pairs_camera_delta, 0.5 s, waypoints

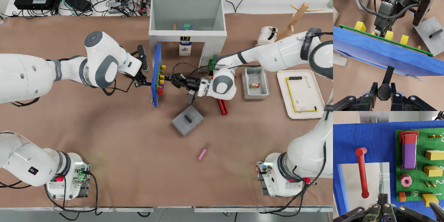R 0 -176 1032, -96 -25 11, -1 -35 -94, 0. L -109 -145 946, 37 25 90, 24 91 -35, 23. Camera 1043, -1 -35 -94

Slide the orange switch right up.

R: position x=-11 y=-8 z=-8 rotation rx=+0.5 ry=+0.2 rz=+0.0 grip=+1 | L: rotation rx=-0.1 ry=-0.1 rz=-0.1 grip=-23
